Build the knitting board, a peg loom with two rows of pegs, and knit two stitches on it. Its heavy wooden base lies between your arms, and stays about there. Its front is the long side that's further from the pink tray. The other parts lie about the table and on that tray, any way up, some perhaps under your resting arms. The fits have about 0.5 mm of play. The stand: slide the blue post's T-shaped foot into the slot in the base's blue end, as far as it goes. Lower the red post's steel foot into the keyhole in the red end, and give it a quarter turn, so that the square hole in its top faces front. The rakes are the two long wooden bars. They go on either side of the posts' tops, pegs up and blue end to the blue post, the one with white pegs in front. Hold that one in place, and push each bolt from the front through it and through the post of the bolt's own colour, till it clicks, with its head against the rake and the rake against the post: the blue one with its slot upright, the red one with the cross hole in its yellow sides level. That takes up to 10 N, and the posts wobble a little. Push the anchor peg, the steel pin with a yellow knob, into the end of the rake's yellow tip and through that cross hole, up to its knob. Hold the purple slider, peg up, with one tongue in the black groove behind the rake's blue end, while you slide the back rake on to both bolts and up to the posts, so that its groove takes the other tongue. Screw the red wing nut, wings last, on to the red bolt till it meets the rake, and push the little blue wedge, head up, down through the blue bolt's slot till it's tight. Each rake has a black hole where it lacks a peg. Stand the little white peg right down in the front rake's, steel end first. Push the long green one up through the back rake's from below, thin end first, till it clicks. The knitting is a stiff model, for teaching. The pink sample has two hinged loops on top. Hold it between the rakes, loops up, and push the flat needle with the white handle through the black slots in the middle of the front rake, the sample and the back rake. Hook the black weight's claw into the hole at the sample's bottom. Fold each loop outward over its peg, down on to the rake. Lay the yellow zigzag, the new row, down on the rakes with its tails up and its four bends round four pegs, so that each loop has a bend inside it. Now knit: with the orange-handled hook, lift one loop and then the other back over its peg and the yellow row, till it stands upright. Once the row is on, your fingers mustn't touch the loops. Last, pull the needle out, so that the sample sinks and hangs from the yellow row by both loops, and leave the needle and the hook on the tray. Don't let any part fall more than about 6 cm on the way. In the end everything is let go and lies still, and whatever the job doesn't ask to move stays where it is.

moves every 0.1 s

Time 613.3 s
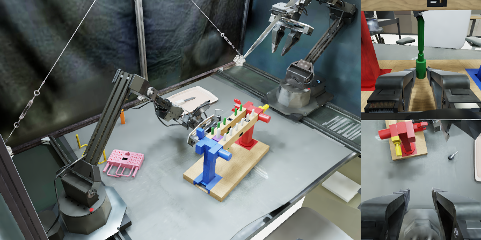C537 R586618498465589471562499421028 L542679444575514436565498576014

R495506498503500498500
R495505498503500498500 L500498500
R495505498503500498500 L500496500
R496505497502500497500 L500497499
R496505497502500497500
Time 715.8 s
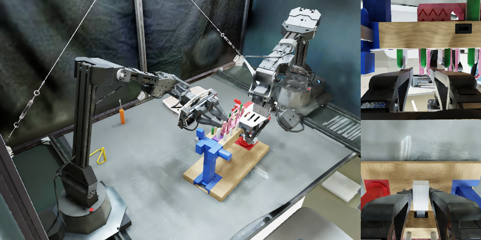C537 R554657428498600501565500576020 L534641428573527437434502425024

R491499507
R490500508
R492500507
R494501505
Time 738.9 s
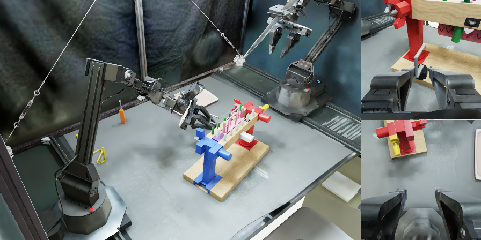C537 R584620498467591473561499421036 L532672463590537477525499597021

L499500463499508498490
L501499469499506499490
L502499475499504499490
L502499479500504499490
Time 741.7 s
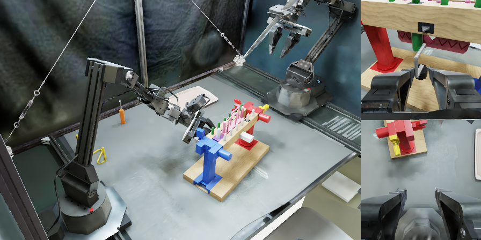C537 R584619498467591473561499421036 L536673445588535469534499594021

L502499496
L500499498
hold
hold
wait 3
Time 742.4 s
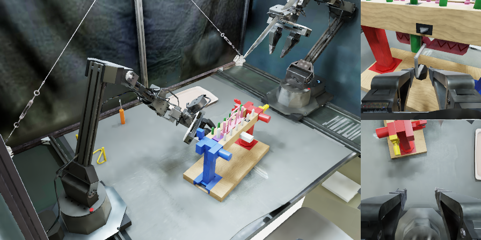C537 R584619498467591473561499421036 L536673445588535469533500594021

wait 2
L502501498
L504500496
L505501494
L503500496
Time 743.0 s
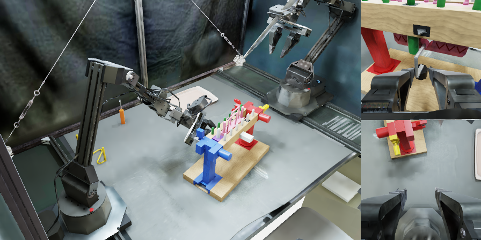C537 R584619497467591473561499421036 L537673444588535469533500594021

L502500499
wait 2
L503500498
L505500496
L506500495
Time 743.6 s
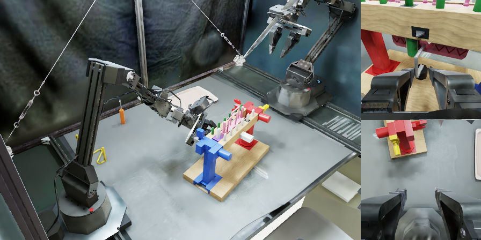C537 R584619497467591473561499421036 L539673443588535469533500594021

L506500494
L506499495
L505500495
L503501496
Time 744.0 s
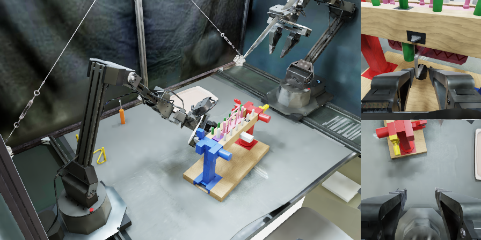C537 R584619497467591473561499421036 L541673441588535469534500594021

L501500498
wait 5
L502501498
L505501496
L505501496
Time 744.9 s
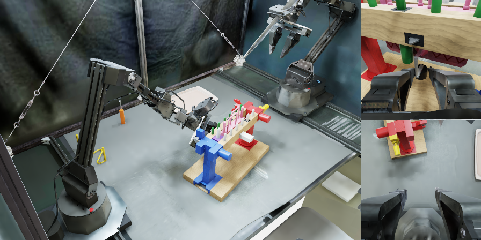C537 R584619497467591473561499421036 L542673440588535469533500594021

L505500495
L505501496
L505500496
L502501497
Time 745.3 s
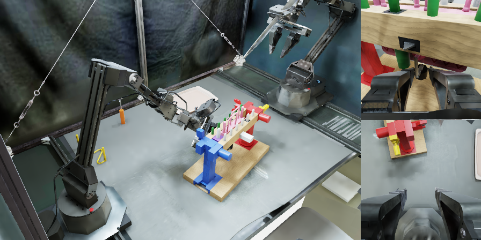C537 R584619497467591473561499421036 L543673439588535469533500594021

hold
hold
hold
L499502501
L499504501
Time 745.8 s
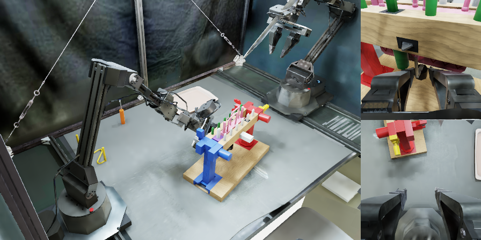C537 R584619497467591473561499421036 L543673438588535469534499594021

L499504501
L499504501
L499505500
L499504500
L499505500
L499504500
L499505500
L499505499
L499505499
L500504500
L499504500
L500504500
L499504500
L500504500
L499504500
L500504500
L499504500
L500504500
L500505499
L499506499499500502490
L499506499
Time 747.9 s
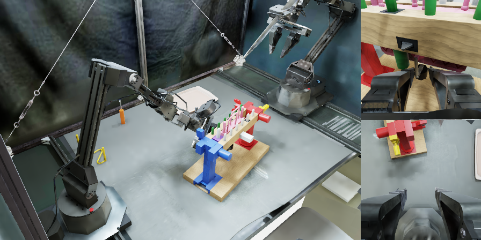C537 R584619497467591473561499421036 L543673439588535469534498594021

L499505500
L499505499
L500504500
L500504500
L499504499
L499504499
L500504500
L500504500
L499504500
L500504500
L500504500
L499504499
L499504499
L500504499
L500503499
L500504499499500501516
L500503499499500501516
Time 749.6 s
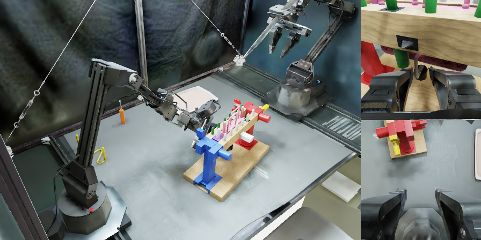C537 R584619497467591473561499421036 L543673439588536469533498594029

L500503499499500501513
L499504499
L500503499
L500503499
L500503499
L500503499
L500504499
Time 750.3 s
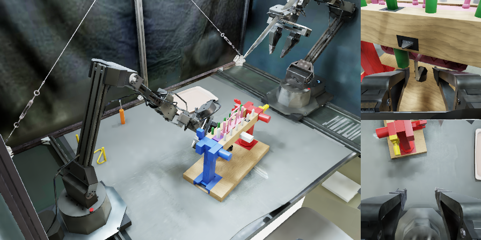C537 R584619497467591473561499421036 L543673439588536469533499594036

L500503499
L499503500
L499503500
L500503499
L500503499
L500503499
L500503499
L500503499
L499503500
hold
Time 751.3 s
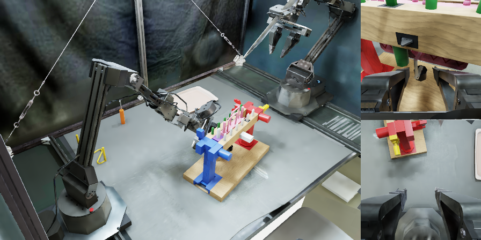C537 R584619497467591473561499421036 L543674439588536469533499594036

hold
hold
hold
R495488497502495502464 L489495504
R490475493503491504464 L479490507
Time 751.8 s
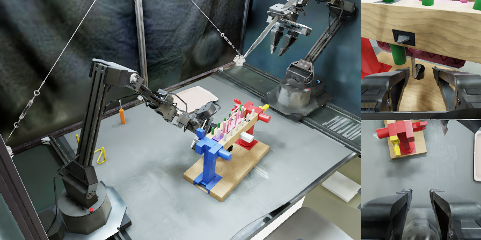C537 R583617497467590474564501423012 L542674438587537468535500594036

R484474488505487505479 L475480518503498499500
R482478485506485506500 L475472526505495498500
R486486488505488505500 L481476522505495498500
R486489487505488505500 L492474524508493498500
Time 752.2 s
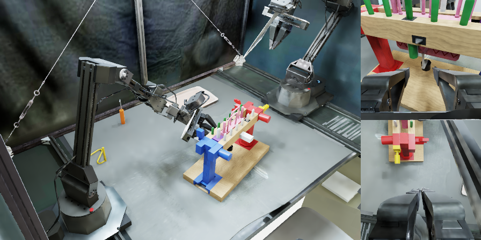C537 R578611493466590475575510434000 L534668445589537473530496595036

R484491485506486506500 L500472528511490497500
R486492486505488506500 L503474526511490497500
R486493485505487506500 L504471529512489497500
R484494483505485506500 L504468532513487497500
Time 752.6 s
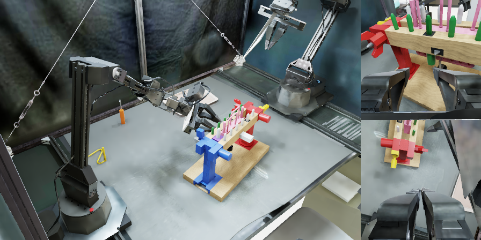C537 R572609488464590476584520449000 L535661453592538488519485597036

R486494486504488506500 L504470528512489497500
R486496485504488506500 L504468528512489497500
R485496483505486506500 L504464530512487497500
R487496485504488506500 L504466525511489496500
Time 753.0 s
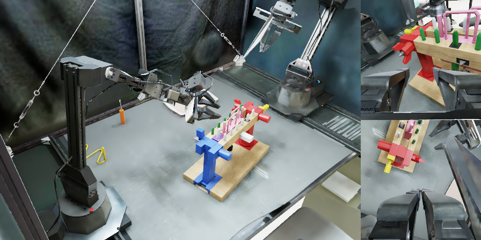C537 R566609483463590477589528465000 L535653462593537506504473596036

R487496484504488506500 L503464525511488496500
R485497482505486507500 L501461527512487496500
R488497484504488506500 L501463524511488497500
R488498483504488506500 L499461522510488497500
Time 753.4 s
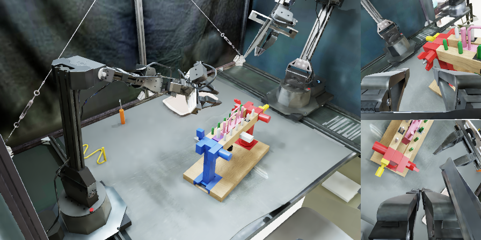C537 R561610477461589478592535481000 L535644470591533523490463592036

R487499481505486506500 L497458523510486496500
R488499483504488505500 L497460520509488496500
R488499483504488506500 L494459520508487496500
R488500481505486506500 L492456520509485496500
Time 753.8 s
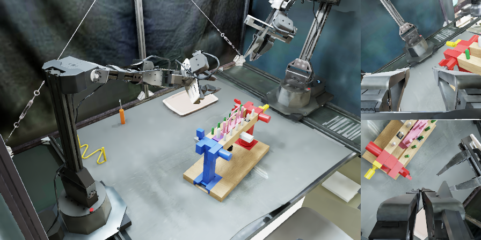C537 R556611471460589478591541499000 L533633477587529540475455586036

R490499482504487506500 L492459518508487497500
R490500482504488506500 L489458515507486497500
R488501480505486507500 L486456514506484496500
R490501482504488506500 L486460512505486496500
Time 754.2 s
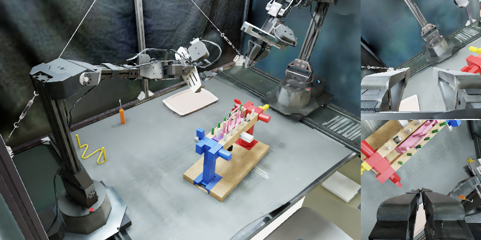C537 R551614464458588478587546518000 L528622482579524556460451577036

R490502481504488506500 L484460510504486497500
R489503479505486506500 L479459509504484497500
R491502482504488506500 L482463507503486497500
R491502481504488506500 L479465503501486497500
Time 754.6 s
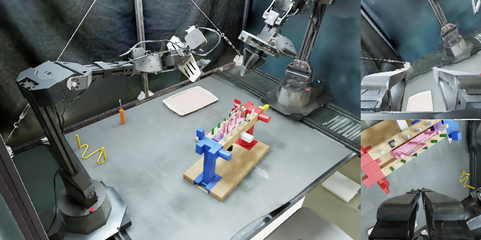C537 R547617458457588478580548535000 L521612484568521570446450568036

R491502481504487506500 L478467500500486497500
R492503482503488506500 L477467499500486497500
R496498488501493504500 L486476499500491498500
R497498490501494504500 L488481498499494498500
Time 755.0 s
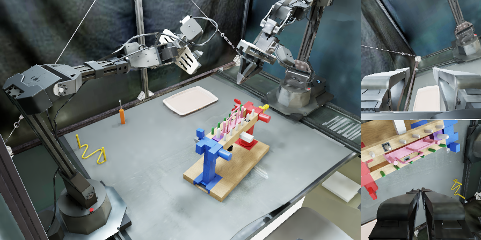C537 R544620452456587478573549547000 L514606484558522578437452560036

R497498490501494504500 L487483497498494498500
R497498490501494504500 L488483496498494497500
R498497492500495503500 L491485496498495498500
R498495493500495503500 L493486496499496499500
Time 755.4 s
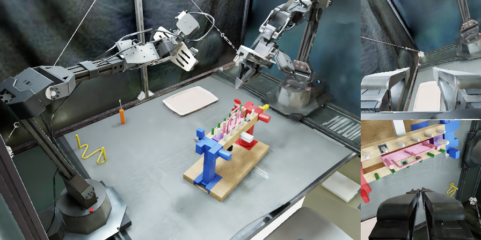C537 R543623449455587478569549553000 L510604482553524581432455558036

R498494494499496503500 L494487497500496499500
R498495494499496502500 L494487498500496499500
R499495494499496502500 L494487498500497499500
R499494495500497502500 L494487499500497499500
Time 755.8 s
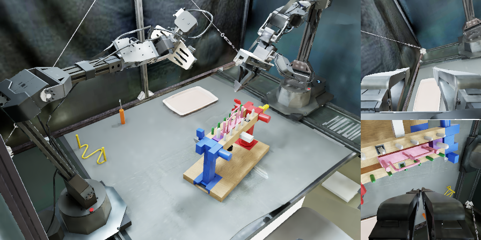C537 R542624447455586477566549557000 L507602481549526583429457556036

R500493496499498502500 L496489500
R501491498 L499490500
R502491499 L501490500
R502491500 L501491501
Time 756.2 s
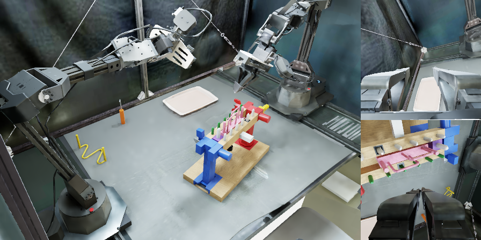C537 R541624446455586477565549558000 L506602480548527583429457555036

R502491500 L501490501
R502491500 L501491501
R502491500 L501490501
R502490500 L501491501
R502491500 L501492501
R501492501 L501490501
R501492501 L501491501
R501491501 L501491501
R501492501 L501491501
R496500492501495504500 L490490492498496500500
R492509483503489506500 L478488482493492500500
R491513480504489505500 L477488480492492500500
R491517483504491503500 L478492476490493500500
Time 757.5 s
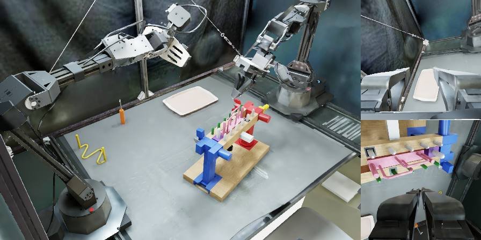C537 R539628441453585476555550567000 L499601474542535584424462553036

R491518487503494503500 L479496473489494500500
R491517488502495502500 L481497472489495500500
R494511493501496501500 L488496482493497501500
R498505498 L492498485494499501500
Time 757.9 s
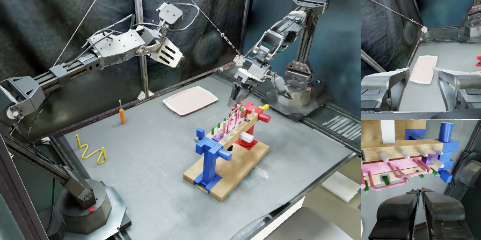C537 R536633437453584475550549571000 L493602465537546581422468553036

R499502501 L493499486495500501500
R500501502 L493498486495500501500
R500501502 L495499487495500501500
R500501503 L496500490496500502500
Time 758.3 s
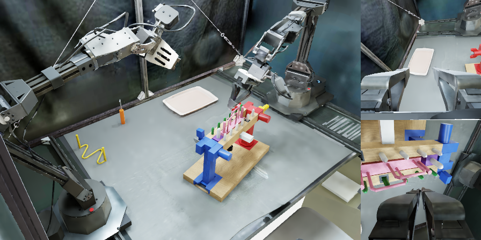C537 R536633437453584474549549572000 L491603460536552577422472556036

R500501503 L497497493498500501500
R499500503 L498497494498500501500
R500502503 L498496495
R500501503 L498497495498500501500
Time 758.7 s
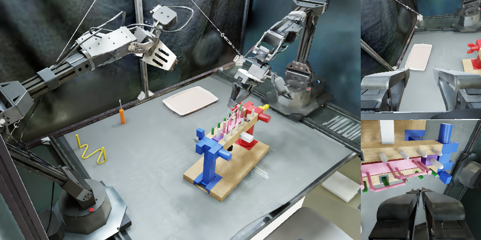C537 R536633437453584474549549572000 L489603457536555575422474556036

R500501502 L499497495
R500502503 L500497498
R500501503 L501495501
R500501503 L502496503
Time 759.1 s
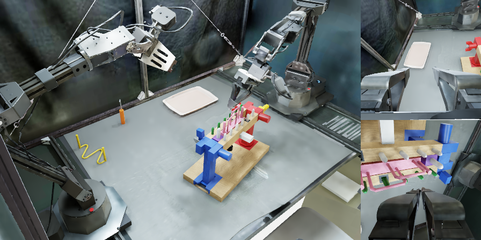C537 R536633437453584474549549572000 L489603455536556575422474557036

R499500503 L502497503
R500501503 L501496503
R500501503 L502497503
R500501503 L501496503
R500501503 L501495503
R500501503 L501496503
R500501503 L502496503
R500501503 L502497503
R500501503 L501497503
R500502503 L501497503
R500500502 L501497503
L501497503
R499499502 L501497503
L501497503
R500500502 L502496503
R500500502 L501497503
R499499502 L501496503
L502497502
L501497503
R500499502 L501497503
L501497503
R500499502 L501497503
L501497503
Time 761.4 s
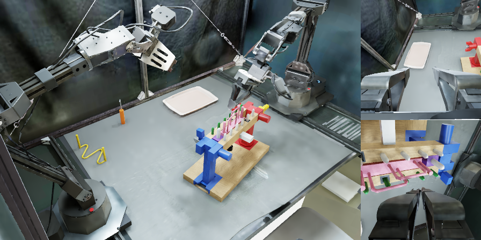C537 R537633437453585474549549572000 L489603455536556575422474557036

L496501489496501501500
R499499502 L492506474491502503500
R499498501 L488508464487503503500
L492505474491503502500
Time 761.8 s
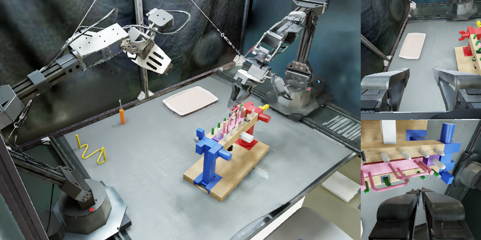C537 R536633437453585475550549572000 L486605447536564568424478561036

R500498500 L492506474491503502500
L491509468489505502500
L489509461488506502500
L492508473492504502500
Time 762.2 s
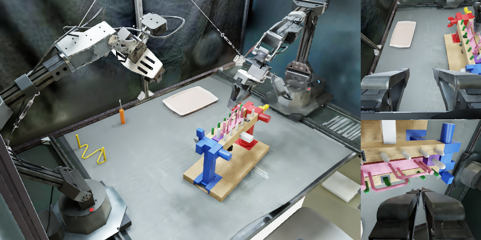C537 R536633437453585475550549572000 L482607436538572558428484567036

L493510473491505503500
L491513468490507504500
L488516462488508505500
L492513473491505504500
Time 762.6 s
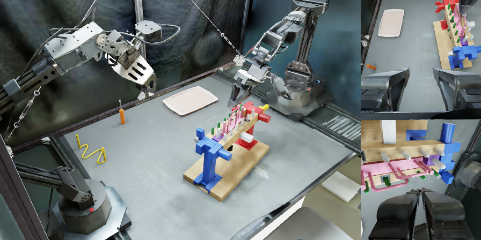C537 R536633437453585475550549572000 L479609425540579547433490574036

L491514473491506504500
L490515471491507504500
L490515470491508504500
L492514474492507504500
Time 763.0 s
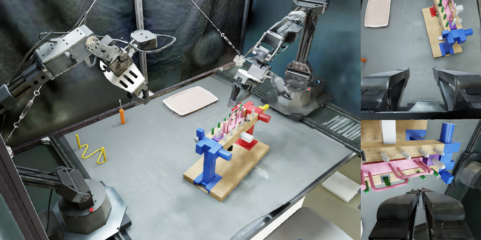C537 R536633437453585475550549572000 L476612416541584537440494580036

L493514480494505504500
L495515485495504503500
L496515488496503503500
L497513490496503502500
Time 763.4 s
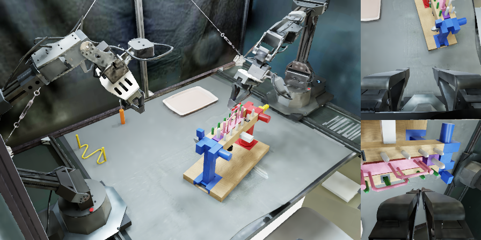C537 R536633437453585475550549572000 L474615411541586531443497582036

L497512491496503503500
L497512492497502503500
L497511493497502502500
L498511493497502502500
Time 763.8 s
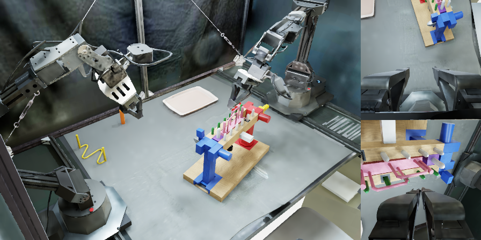C537 R536633437453585475550549572000 L473617408541587528446498584036

L498510495497501502500
L499508497498501502500
L499506498
L499506499
